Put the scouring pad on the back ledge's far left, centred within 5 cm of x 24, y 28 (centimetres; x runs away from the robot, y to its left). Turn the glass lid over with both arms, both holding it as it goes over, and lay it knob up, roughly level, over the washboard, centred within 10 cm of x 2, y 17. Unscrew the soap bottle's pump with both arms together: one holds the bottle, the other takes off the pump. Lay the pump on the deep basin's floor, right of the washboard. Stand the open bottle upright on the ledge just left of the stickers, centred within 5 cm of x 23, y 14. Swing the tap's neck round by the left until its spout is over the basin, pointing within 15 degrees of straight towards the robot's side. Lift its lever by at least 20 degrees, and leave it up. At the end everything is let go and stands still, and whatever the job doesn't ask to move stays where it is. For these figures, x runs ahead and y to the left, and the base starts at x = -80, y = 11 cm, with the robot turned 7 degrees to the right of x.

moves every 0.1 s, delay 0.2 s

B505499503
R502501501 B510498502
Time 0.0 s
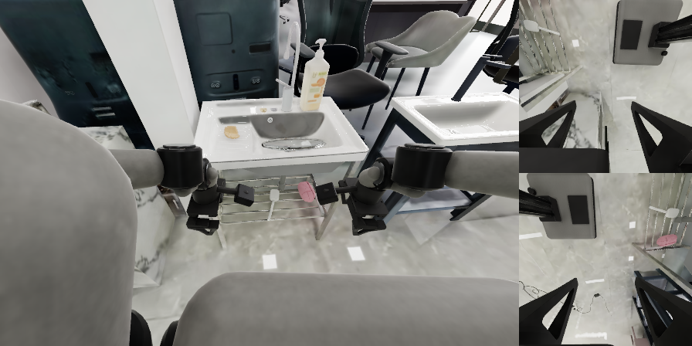C546 R564613317499600500501500600089e620526264 L474614318498600498499498400089e420526268

R502501501 B515497502
B518497502
B519496502
B519496502
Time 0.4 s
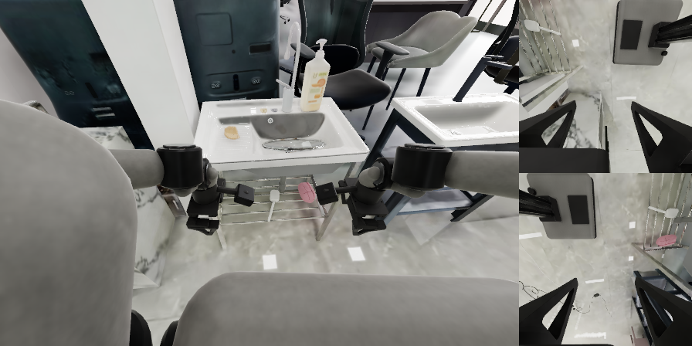C546 R559616319499600500501500600089e615530266 L469617319498600498500498400089e414529269

B519496502
B519496502
B519496502
B519496502
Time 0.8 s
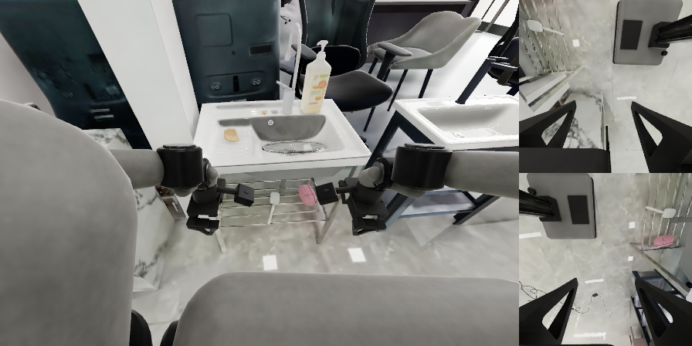C546 R561617320499600500501500600089e616530267 L471618321498600498499498400089e416530270

B519496502
B520496502
B520495503
B520495503
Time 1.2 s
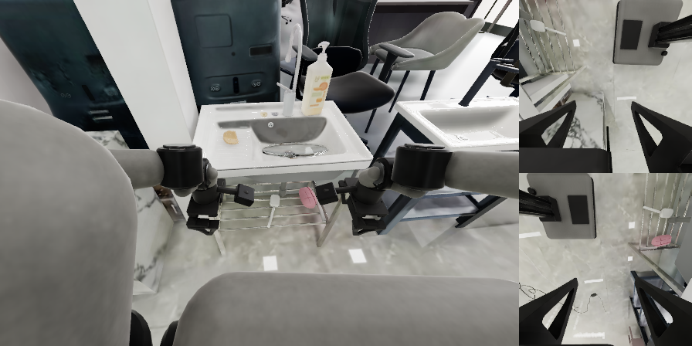C546 R558613316499600500501500600089e614527263 L468615317498600498499498400089e413526266

B519495502
B519496502
B519496502
B519496502
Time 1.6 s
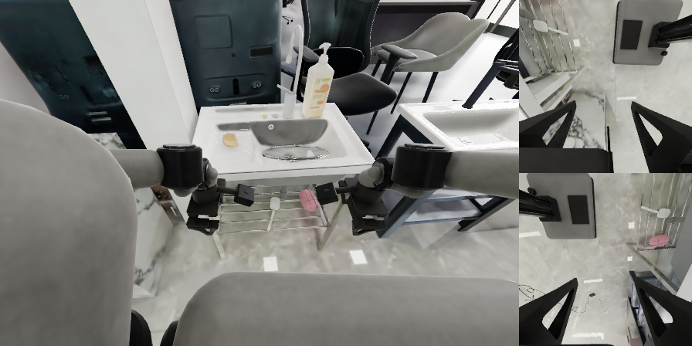C545 R557612322499600500502500600089e613525268 L468613323498600498498498400089e412525273

B519496502
B519496502
B519496502
B519496502
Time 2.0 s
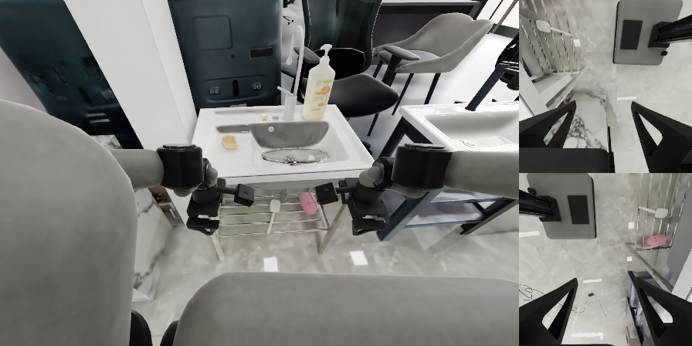C547 R560616319499600500501500600089e615530265 L470618319498600498499498400089e415529269

B520496502
B520495502
B520495502
B519495502
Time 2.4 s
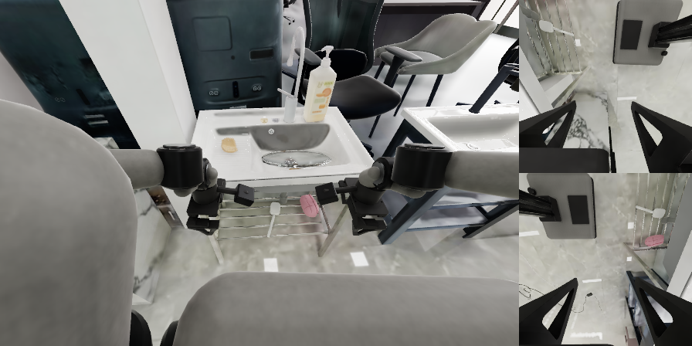C547 R561616321499600500500500600089e618530268 L471617320498600498500498400089e417529269

B519496502
B519496502
B519496503
B519496502
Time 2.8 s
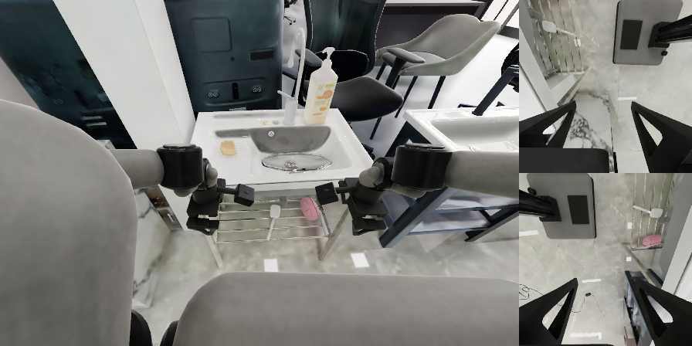C546 R556615319499600500502500600089e612529266 L466617321498600498498498400089e411528271

B519496502
B519496502
B519496502
B520496502
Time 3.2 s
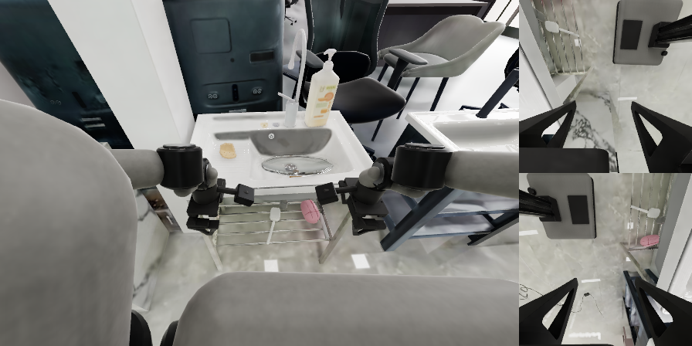C546 R565613322499600500501500600089e621527270 L475614322498600498500498400089e421526272

B520495502
B520495503
B519495503
B519496502
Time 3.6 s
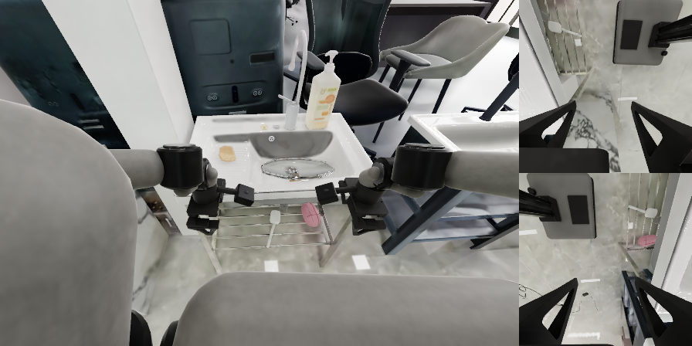C546 R558615319499600500501500600089e614528266 L468616320498600498499498400089e413528270

B519496502
B519496502
B519496502
B519496502
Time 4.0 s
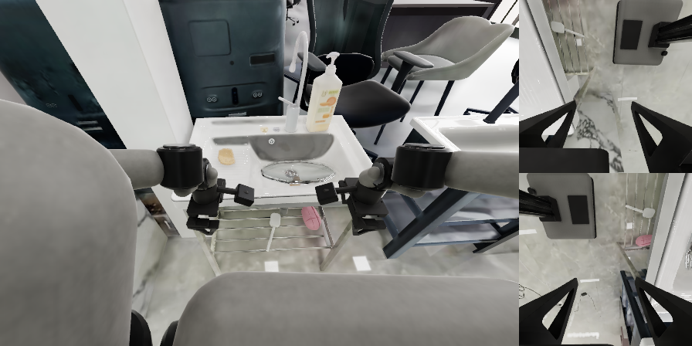C546 R559614319499600500502500600089e614528266 L469615321498600498498498400089e414527270

B519496502
B519496502
B520496502
B520495502
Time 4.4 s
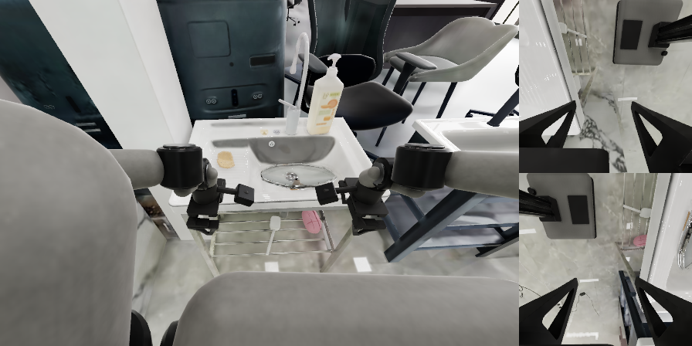C546 R560615322499600500503500600089e615529268 L470616324498600498498498400089e414528274

B520495503
B519495503
B519496502
B519496502
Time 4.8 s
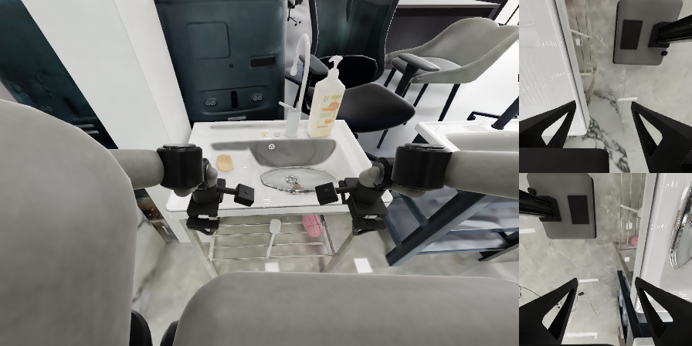C546 R561618322499600500500500600089e617532269 L471620322498600498500498400089e417531271

B519496502
B519496502
B519496502
B519496502
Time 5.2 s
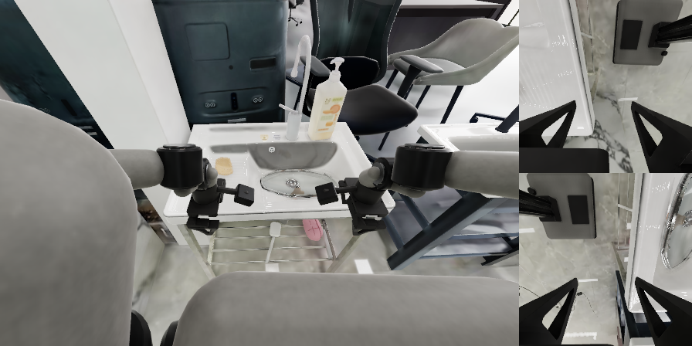C546 R559608320499600500500500600089e615522267 L469610320498600498500498400089e415521269

B519496502
B519495502
B519495502
B520495502
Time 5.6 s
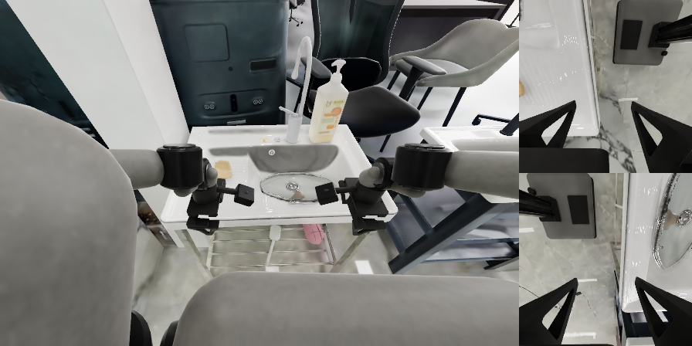C546 R561612323499600500501500600089e617525271 L471613324498600498500498400089e416524273

B520496503
B520496502
B519496502
B519496502
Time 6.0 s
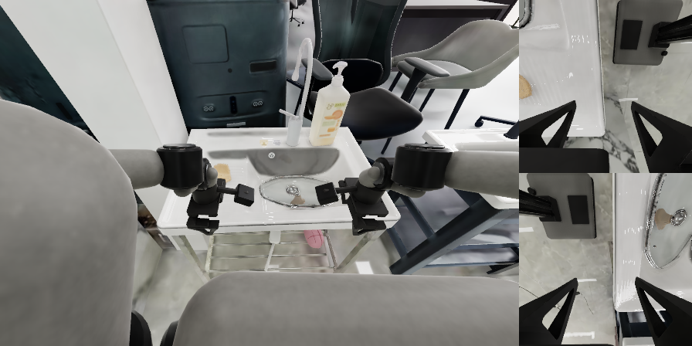C546 R554614318499600500502500600089e610527264 L464615319498600498498498400089e409527269

B519496502
B519496502
B519495502
B519495502
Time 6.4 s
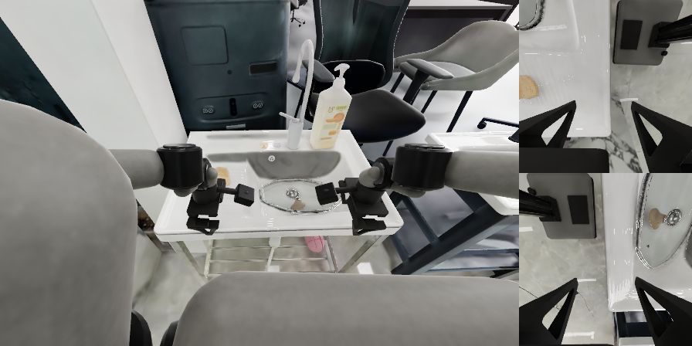C546 R561612318499600500501500600089e617525265 L472613318498600498499498400089e417525268

B519495502
B519496503
B519496502
B519496502
